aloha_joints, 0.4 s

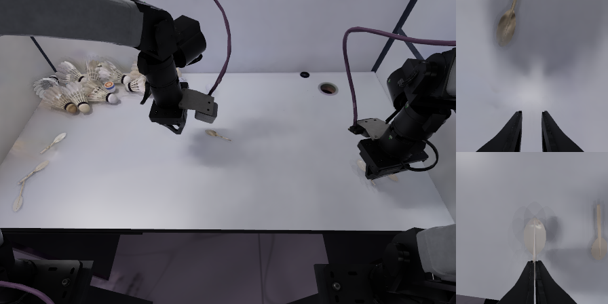R joints -9 87 43 -49 1 -23, 212 -347 37, -3 -1 -100, 23 -97 0, 1. L joints -36 119 89 -58 0 56, 324 75 57, 3 -2 -100, -100 3 -3, 17. Camera -51 -51 495, 57 2 -82, 1 -100 -1
[-0.628, 2.085, 1.558, -1.011, 0.005, 0.981, 0.19, -0.160, 1.511, 0.755, -0.850, 0.014, -0.393, 0.01]

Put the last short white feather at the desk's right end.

[-0.702, 2.274, 1.835, -1.143, 0.001, 1.143, 0.20, -0.419, 1.444, 0.697, -0.831, -0.001, -0.893, 0.00]
